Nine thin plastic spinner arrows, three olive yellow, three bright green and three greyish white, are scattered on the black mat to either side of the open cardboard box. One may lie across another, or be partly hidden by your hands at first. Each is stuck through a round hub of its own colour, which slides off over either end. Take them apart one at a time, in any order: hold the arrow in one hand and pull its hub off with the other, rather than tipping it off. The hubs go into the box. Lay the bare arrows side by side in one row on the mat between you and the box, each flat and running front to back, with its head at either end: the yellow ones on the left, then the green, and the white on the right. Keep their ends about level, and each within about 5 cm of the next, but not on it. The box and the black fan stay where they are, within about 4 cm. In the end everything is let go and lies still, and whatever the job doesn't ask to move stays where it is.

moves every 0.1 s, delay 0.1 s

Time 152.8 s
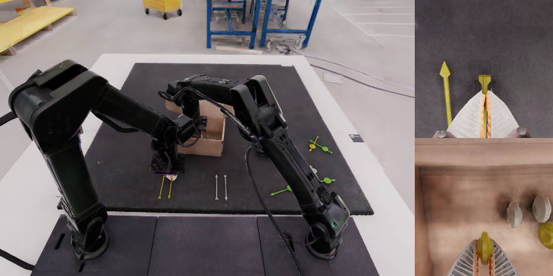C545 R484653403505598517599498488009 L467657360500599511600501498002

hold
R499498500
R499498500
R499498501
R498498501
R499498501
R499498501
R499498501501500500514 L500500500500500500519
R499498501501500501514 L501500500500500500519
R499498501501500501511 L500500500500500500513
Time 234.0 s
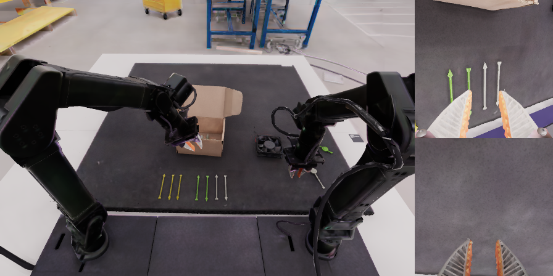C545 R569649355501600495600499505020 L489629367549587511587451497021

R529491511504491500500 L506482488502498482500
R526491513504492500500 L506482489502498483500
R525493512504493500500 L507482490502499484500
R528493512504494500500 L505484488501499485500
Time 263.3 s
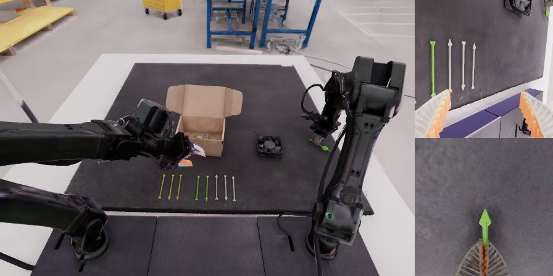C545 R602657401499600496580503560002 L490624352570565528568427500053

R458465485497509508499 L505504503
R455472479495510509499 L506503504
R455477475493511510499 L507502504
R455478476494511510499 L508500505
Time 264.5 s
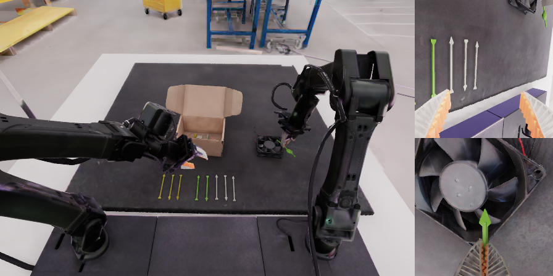C545 R564649388476596486589528537002 L492627353570566527569427501053

R456477484498511511499 L508501506
R456478485499512512499 L509500505
R456478488500512512499 L508500505
R456478491501512512499 L508500505
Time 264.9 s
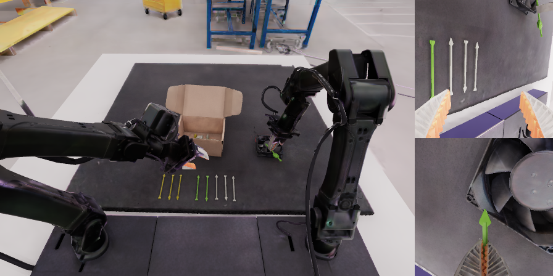C545 R550646382467593483589537527002 L492628353570567527569427501053

R455478492502512512499 L508500506
R455479493502512512499 L508501506
R455478493503512512499 L508501506
R455478494503512513499 L508500506
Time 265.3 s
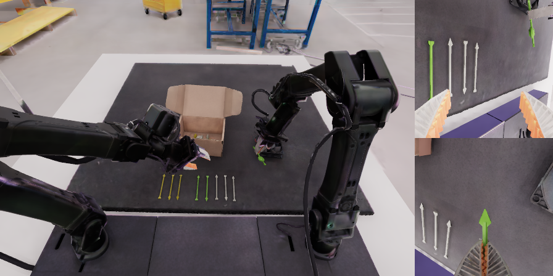C545 R537645377458589484588544517002 L493629353570567527569428501053

R454478494503512513499 L508500506
R454478496503512514499 L509500505
R454478496503512514499 L509500505
R454478497504512514499 L509500506
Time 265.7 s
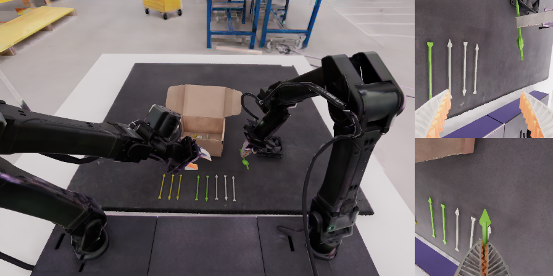C545 R524643372450585487585552508002 L494630354570567527569428501053

R467478502505509512499 L507499506
R469478503505509511499 L507499506
R471478505505509511499 L507498506
R470479501505507511499 L507499506
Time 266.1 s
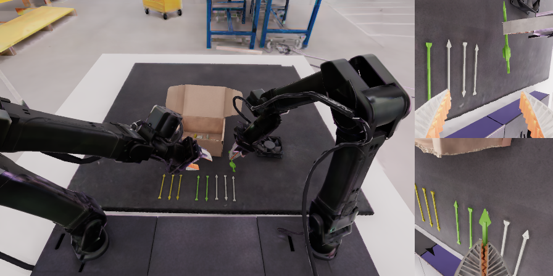C545 R515642368443582491582557500002 L495631354570567527569428501053

R477479503505505510499 L507499505
R480479505506505509499 L507498505
R482479506506504509499 L507498505
R481479503506503508499 L507499505
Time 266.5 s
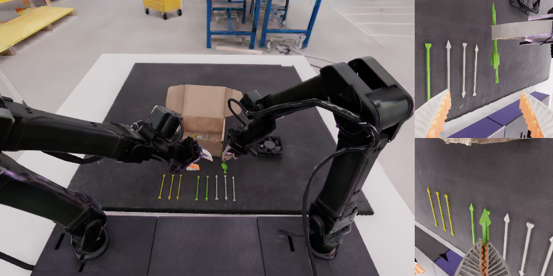C545 R509642367440580494580560495002 L495631354570566527569427501053

R483479504506503508499 L506498504
R485480504506503508499 L504497503
R486480505506502508499 L503497503
R485480504506502508499 L502499502
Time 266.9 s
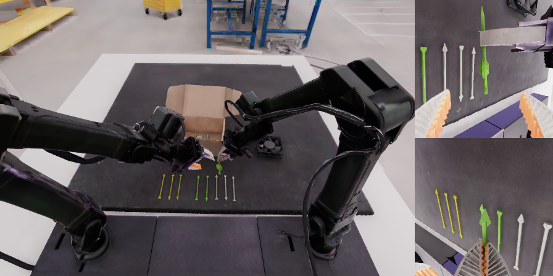C545 R505641366438578496578562492002 L496631355570565528568427500053

R485480504506501507499
R488480504506501507499
R492480506506500506499
R494481506506500506499
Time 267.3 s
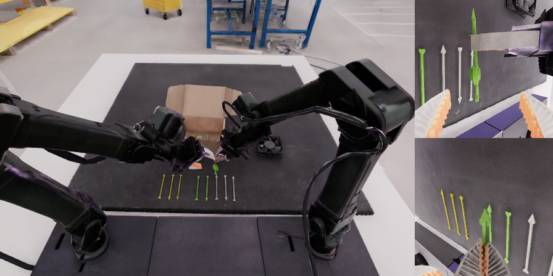C545 R503641365436577497577563491002 L497631355571565528568426500053

R495481506506500505499
R495481506506500505499
R495484505506499505499
R497490503503499503499
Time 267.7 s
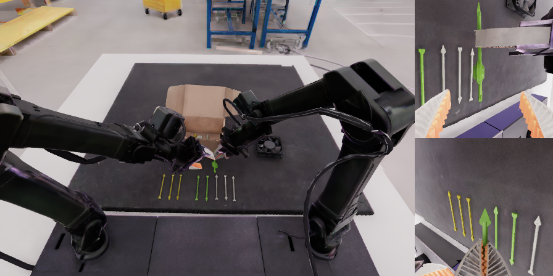C545 R502638366434575500575566493002 L497631355571565528568426500053

R498496501
hold
hold
hold
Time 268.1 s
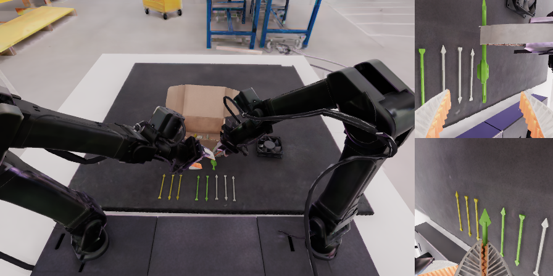C545 R501637367433574501574567494002 L497631355571565528568427500053

L504502502
L507504503
L510506505
L512503508
L512501509
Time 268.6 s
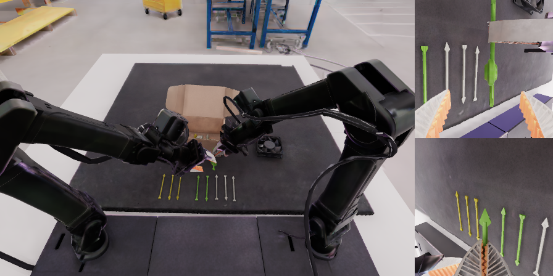C545 R501637367433574501574567494002 L498634355569567526569428501053

L509497508502499498500
L508497507502499498500
L507498507
L507501507
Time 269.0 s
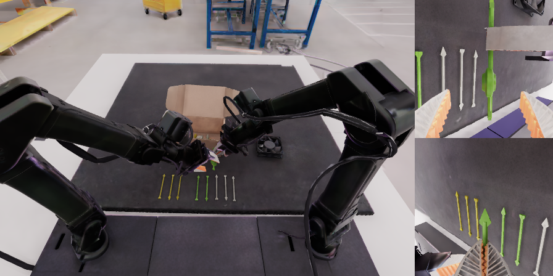C545 R501637367433574501574567494002 L500636357569567527569428501053

L507502507
L507501507
L506498506
L504496505
